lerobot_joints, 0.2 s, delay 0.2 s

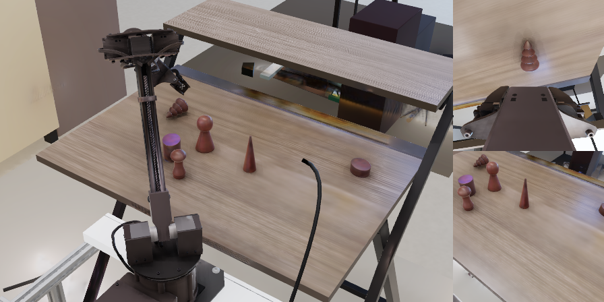R joints 46 28 -7 -40 50 -94, 384 269 88, 62 -9 -78, 28 95 11, 49. Camera -452 -395 680, 68 44 -59, 54 -84 0
{"j1.pos": 45.8, "j2.pos": 28.2, "j3.pos": -6.8, "j4.pos": -40.5, "j5.pos": 49.7, "j6.pos": -93.8, "grip.pos": 98}

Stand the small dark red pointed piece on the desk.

{"j1.pos": 43.6, "j2.pos": 34.1, "j3.pos": -14.8, "j4.pos": -34.4, "j5.pos": 52.1, "j6.pos": -106.3, "grip.pos": 99}
